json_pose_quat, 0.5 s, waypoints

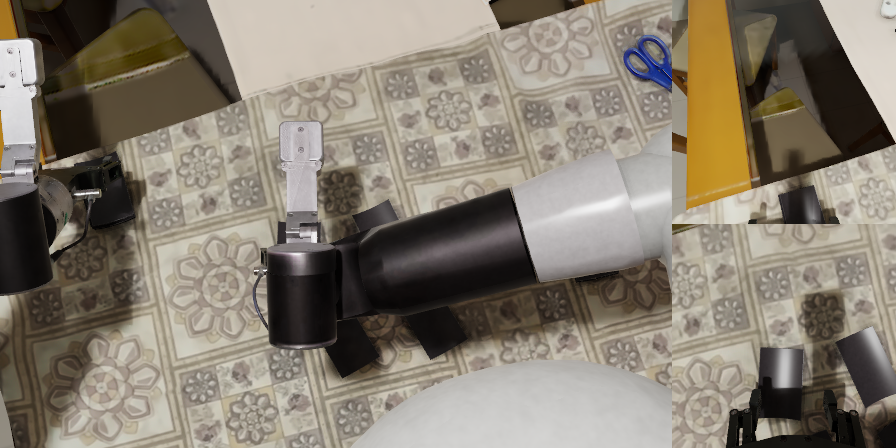R 404 22 52, 40 -9 -91, -21 -98 0, 59. L 541 251 99, 56 -8 -82, -14 -99 0, 69. Camera 110 61 1080, 30 -7 -95, -23 -97 0
{"right": {"position": [0.404, 0.022, 0.052], "rotation": [0.025, 0.972, -0.104, 0.210], "gripper": 0.059}, "left": {"position": [0.541, 0.251, 0.099], "rotation": [0.019, 0.952, -0.068, 0.297], "gripper": 0.069}}

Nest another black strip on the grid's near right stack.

{"right": {"position": [0.412, 0.031, 0.048], "rotation": [0.030, 0.969, -0.122, 0.215], "gripper": 0.060}, "left": {"rotation": [0.019, 0.952, -0.069, 0.297]}}
